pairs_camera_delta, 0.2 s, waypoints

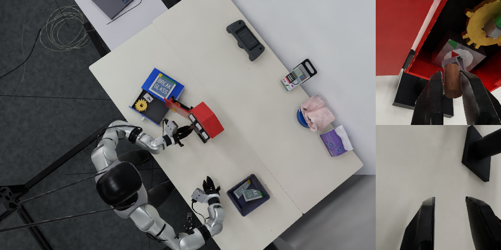R 83 244 1391, -23 -69 69, 45 -70 -55, 24. L 8 18 1378, 85 -42 31, 52 62 -59, 14. Camera 1504, 0 -15 -99

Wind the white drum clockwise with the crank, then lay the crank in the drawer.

R: position x=+0 y=+0 z=+0 rotation rx=-0.1 ry=+0.0 rz=+0.0 grip=+1 | L: position x=+1 y=+4 z=-4 rotation rx=-0.2 ry=+0.3 rz=+0.3 grip=-14
